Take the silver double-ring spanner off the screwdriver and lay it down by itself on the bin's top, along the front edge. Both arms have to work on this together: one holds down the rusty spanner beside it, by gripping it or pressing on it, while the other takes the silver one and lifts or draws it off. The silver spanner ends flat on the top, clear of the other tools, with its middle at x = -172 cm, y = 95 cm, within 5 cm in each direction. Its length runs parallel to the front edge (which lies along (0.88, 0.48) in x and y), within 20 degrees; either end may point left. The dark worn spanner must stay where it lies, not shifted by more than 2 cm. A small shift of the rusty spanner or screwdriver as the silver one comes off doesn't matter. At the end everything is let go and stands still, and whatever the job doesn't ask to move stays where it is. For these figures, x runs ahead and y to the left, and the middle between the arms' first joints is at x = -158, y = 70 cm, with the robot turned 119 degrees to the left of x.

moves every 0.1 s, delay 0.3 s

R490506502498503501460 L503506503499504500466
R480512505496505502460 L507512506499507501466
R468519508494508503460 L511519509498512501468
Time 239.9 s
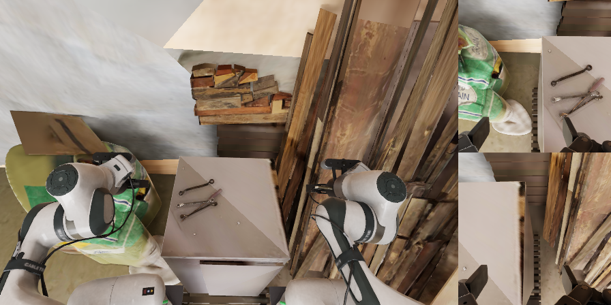C551 R593684352500588548600502496089e578634201 L413680355502587549600498499089e430634203

R461523511493510504460 L515523513499515501479
R458526514492512505460 L517525515499517501490
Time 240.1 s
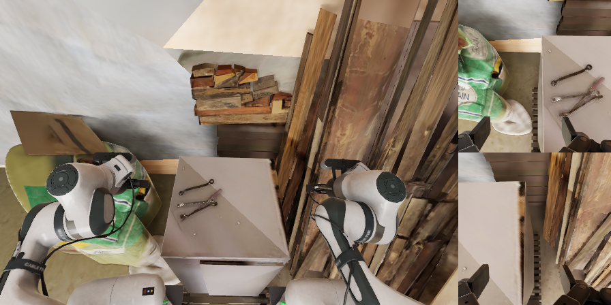C551 R591684352500588547600503494077e578633202 L413681355502587549600499497076e430634204

R469520512494509504460 L514519513499513501500
R469520513494510504460 L513519513499513501500
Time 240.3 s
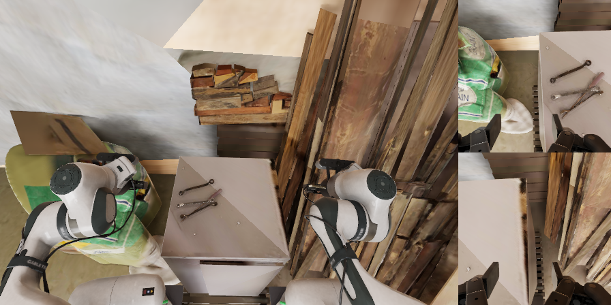C551 R586687353500590544599504490057e577631204 L415685356504588547600500491056e428632205

R467519514494511504462 L513520514499514501500
R461520516493512505472 L514523515499516502500
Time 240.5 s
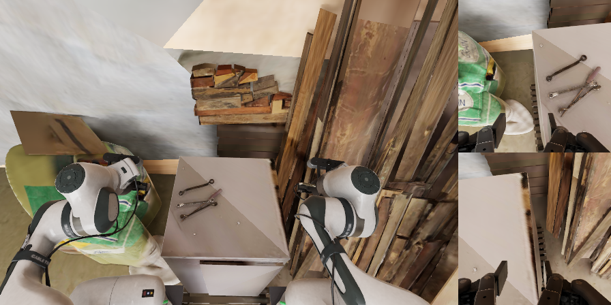C551 R581690354501591542599506486043e577629206 L417688357507588546599500485055e426630207

R468515514495509504482 L511518512500513501500
R466516516494509504491 L512519513500513501500
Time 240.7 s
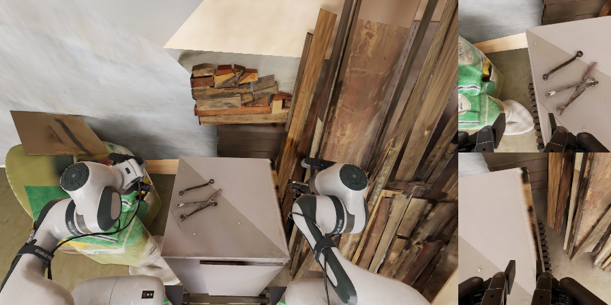C551 R576694355501592538598507480019e576625210 L419691358509589544597501478056e423628209

R464518516493510504500 L512520513500514501500
R459520517493511505500 L514523514499516502500
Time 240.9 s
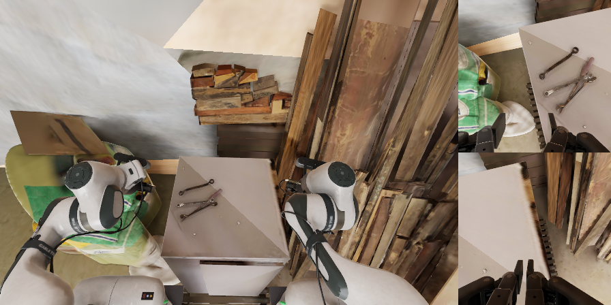C551 R571698356501594535596508475001e576622214 L421695360511590543596502471056e420625212

R466516515494509504500 L512518512499513501500
R465518516494509505500 L512519513499513502500
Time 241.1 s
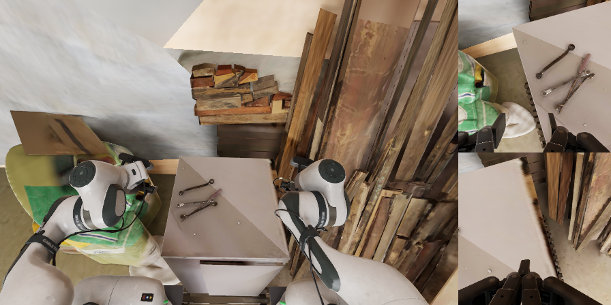C551 R568699357501594533595509472001e575620217 L422696361513590542594502467056e419624214

R463519516493510505500 L512520514499514502500
R458522517493512506500 L513522515499516502500
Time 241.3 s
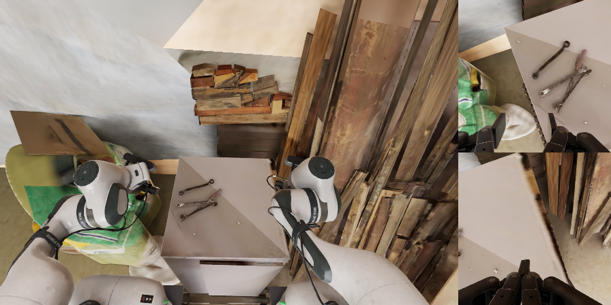C551 R563702359501595530594509467001e574617221 L424700362515590540592502460056e417622217

R465517515494509504500 L510517513499513501500
R464519515494509505500 L510517514499513501500
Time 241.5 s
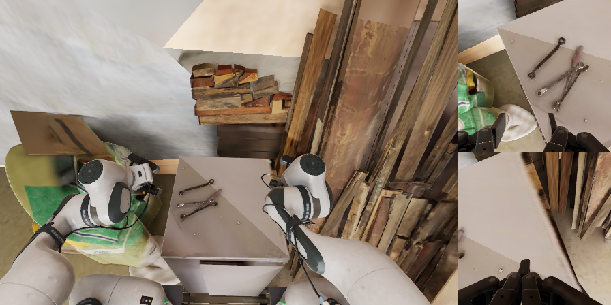C551 R559705360501596527592510462001e573614226 L426703363517591538589503455056e415620221

R462520516493510505500 L511517516499514501500
R458523516492512506500 L513520518499516502500
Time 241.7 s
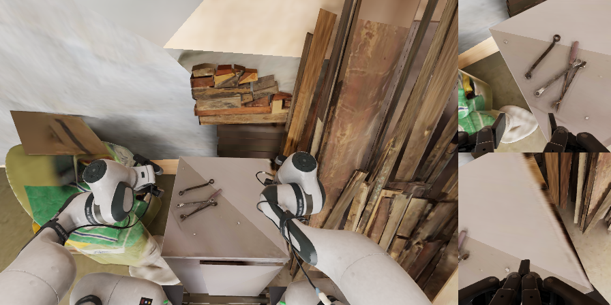C551 R553708361500597524590511457001e573612231 L427707364518591536586503448056e413617224

R465518514494510505500 L511515516499512501500
R464520515494510505500 L511517516499512501500
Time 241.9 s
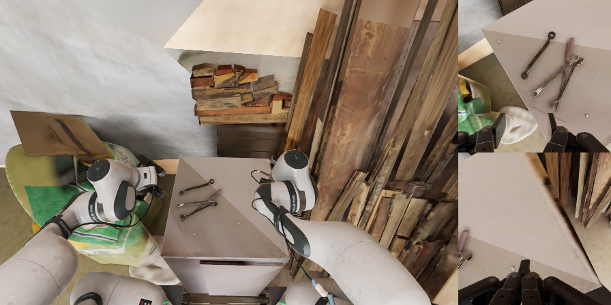C551 R549711363500598522588511454001e572610236 L429710365520592534582503443056e411616228

R463521516493511505500 L511518517499513501500
R458524517493512505500 L513521518499515501500
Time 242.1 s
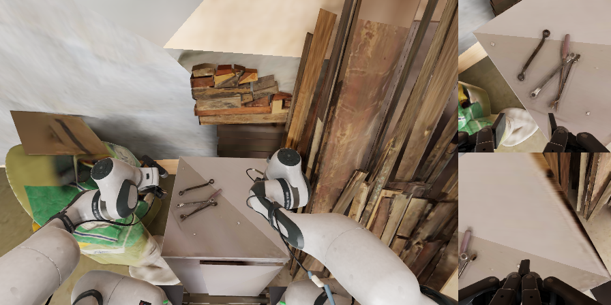C551 R544714364499598518585511449001e571609242 L431713366521592532578504437056e410614233

R466519515494509505500 L511516516499512500500
R465521516494510505500 L511518516499513501500
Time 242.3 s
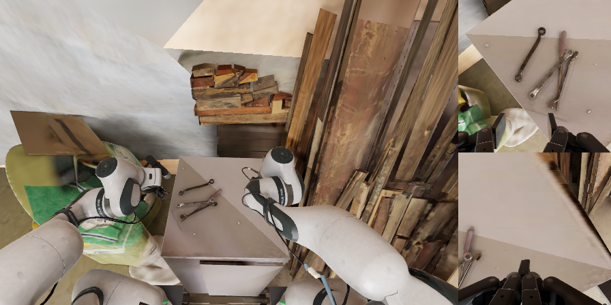C551 R539717365497599516583511445001e570607247 L432716367522593530574504433056e409612237

R465522517493511505500 L512519517499514501500
R460524517492513506500 L513522518499515501500
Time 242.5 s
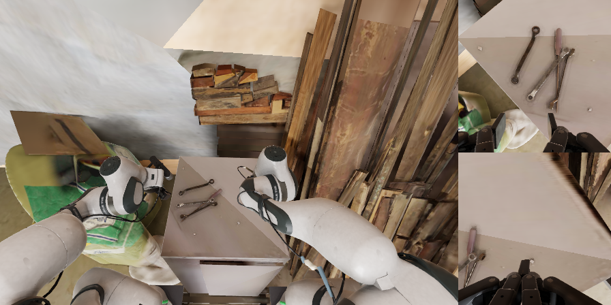C551 R533721367496599512579510440001e569606255 L434720369524593527568504427056e408610243

R467520515494510505500 L511517516499512501500
R466522516493510505500 L510519516499512501500
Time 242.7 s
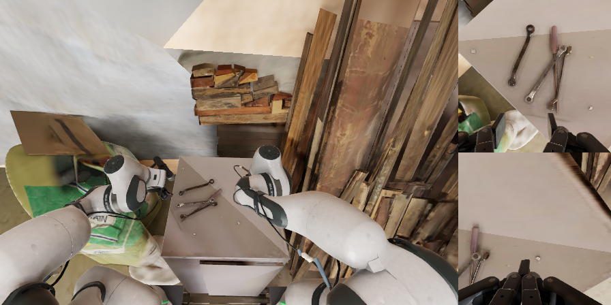C551 R529724368495599510576510436001e569606261 L436723370524594524563504423056e408609248

R465523517493511505500 L511520517499513501500
R460525518493512505500 L512523518499515501500
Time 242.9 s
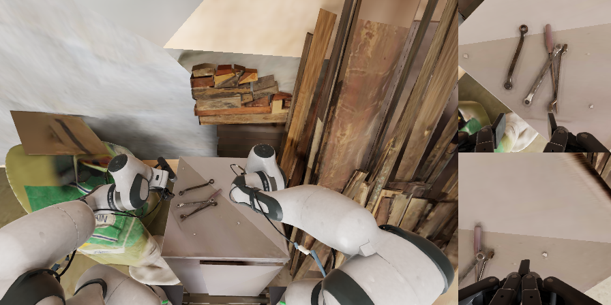C551 R525727369494600507573510432001e568606265 L437725371525594522559503419056e408608252

R468521516494509504500 L509518516499512501500
R467523516494509504500 L509519517499512502500
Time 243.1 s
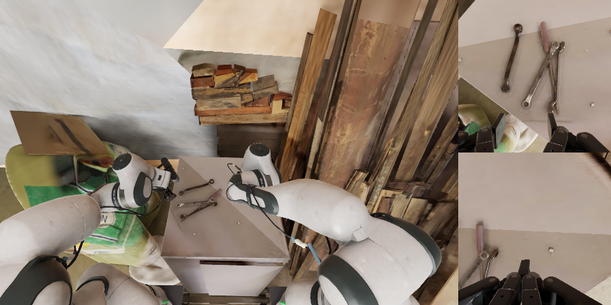C551 R520730370492600504570509429001e568606271 L439728372526595520554503416056e409607257

R465525516494510504500 L510521517499513502500
R461527516493512504500 L511524518499515502500
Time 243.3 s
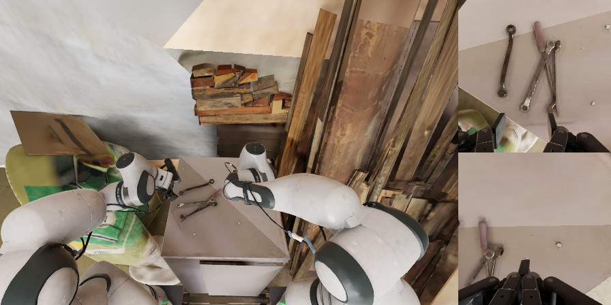C551 R515733372489599502566508425001e567607277 L440731373527595517548502412056e410607262

R467522513494509504500 L509519516500512502500
R467524514494509504500 L508520516499512502500
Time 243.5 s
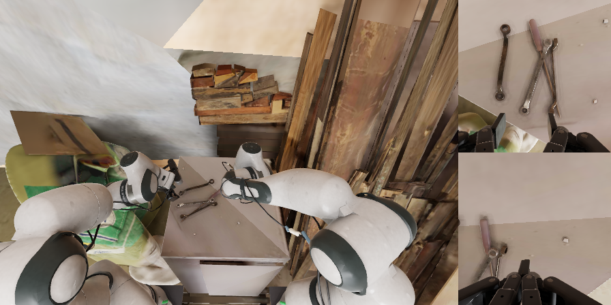C551 R511736373487599499562507422001e567609283 L442734374527595515543502410056e412606267

R468523514495509504500 L507519515499512502500
R469522514495509503500 L507519514499512502500
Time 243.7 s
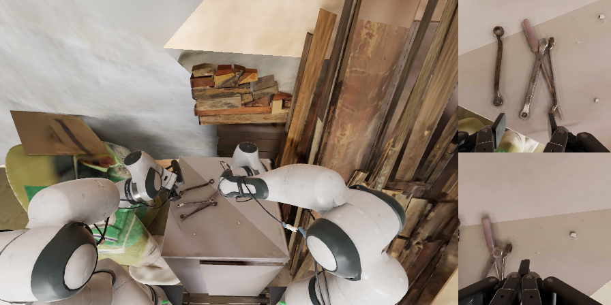C551 R506740374485599497558506419001e567610289 L443738375527595512536501407056e415606272

R471521512495508503500 L507517512499511502500
R476518511496507502500 L507514511499509501500
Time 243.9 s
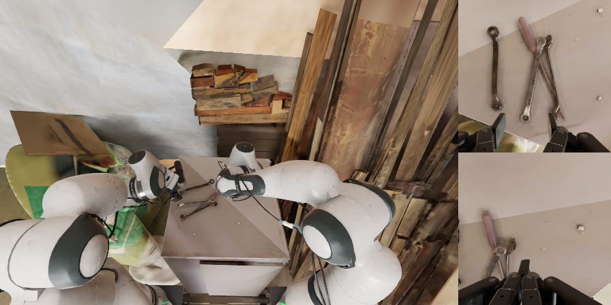C551 R502743376483598494555504416001e566613295 L445741377527596510531501405056e418606277

R481515511497506502500 L506511509499508500500
R485512511498505501500 L506508508499506500500
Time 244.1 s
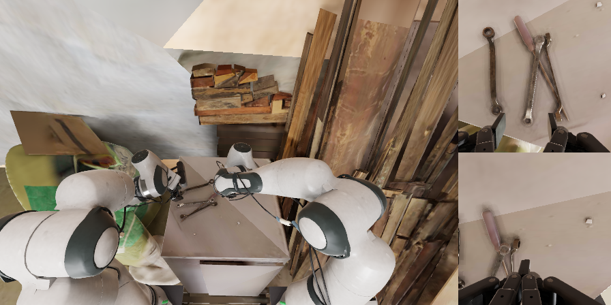C551 R498747377481598492551503414001e566615299 L445744378526596508526501403056e422607280

R488510510498505501500 L505506506498505499500
R490508509499504501500 L506504505498505499500
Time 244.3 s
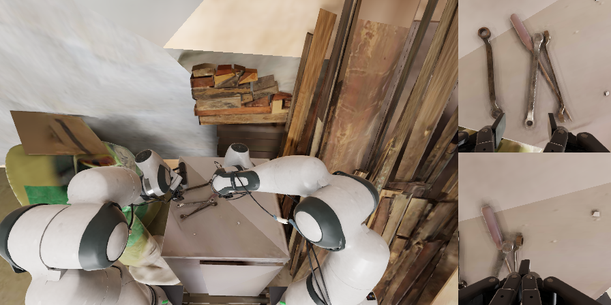C551 R495749377480597490548502413001e565617303 L446746379525597507521502402056e425607284

R491508509499504501500 L506503505499505499500
R492508508499504500500 L507503505499505499500
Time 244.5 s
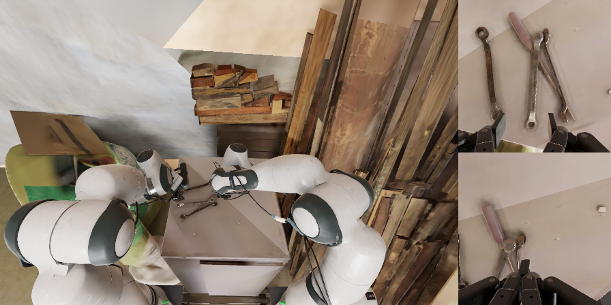C551 R492751378478597489546500411001e564619306 L446748380524597506519502402056e427608286

R492508508499504500500 L507503504499504499500
R493505507 L507502503499503498500
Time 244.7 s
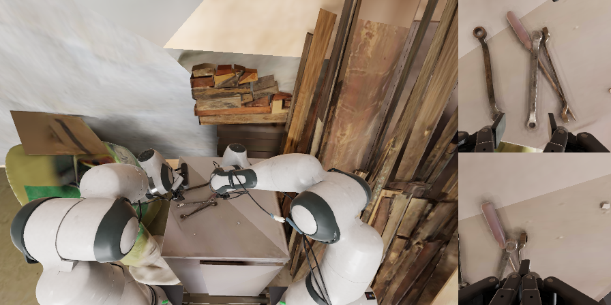C551 R491753379477597489545500411001e564620307 L446749380524597505517501401056e428609287

R495503507 L507500502499503498500
R497501506 L507499502499502498500
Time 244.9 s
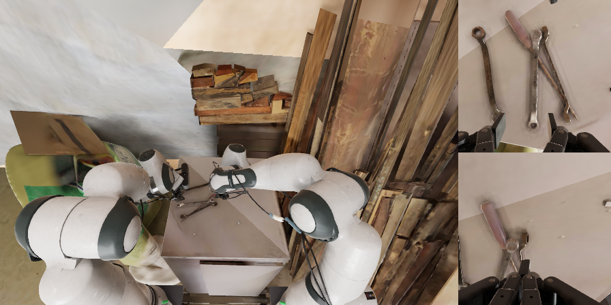C551 R491753379477597488544500410001e564620308 L446750381524597505515501401056e429609288

R499501506 L507498502
R499500506 L507497502
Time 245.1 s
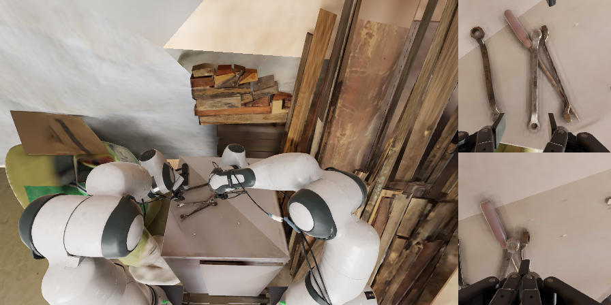C551 R490754379477597488543499410001e564621309 L446750381524597505514501401056e430609289

R499500505 L506497502
R499501504 L504498501
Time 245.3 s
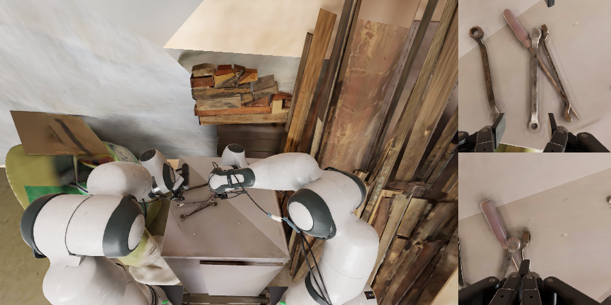C551 R489754379477596488543499410001e563621310 L446751381524597504514501401056e430609289

R499501503
hold
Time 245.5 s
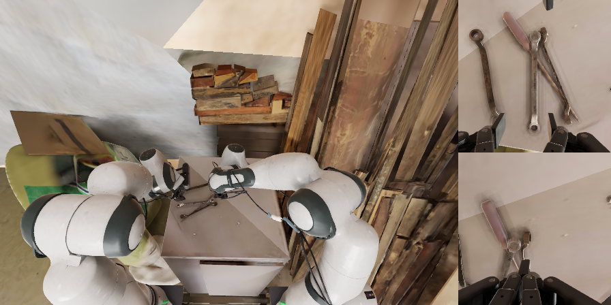C551 R489754380477597488542499409001e563621310 L448750381525597504513500401056e430609289

hold
hold
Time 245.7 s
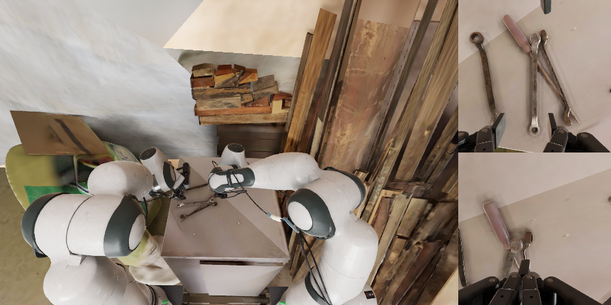C551 R489754380477597489542499409001e563622310 L448750381526597504513500401056e431609289

hold
hold
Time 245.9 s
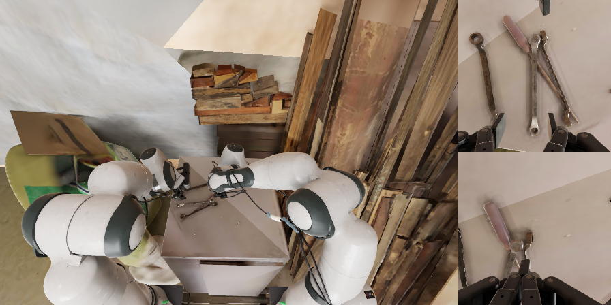C551 R489754381477597489542499409001e563622310 L448750381526597503513500401056e431609289

R501510497 L507511499500500500475
R501521495 L514522498500500500475
R502531494 L519535498500500501477
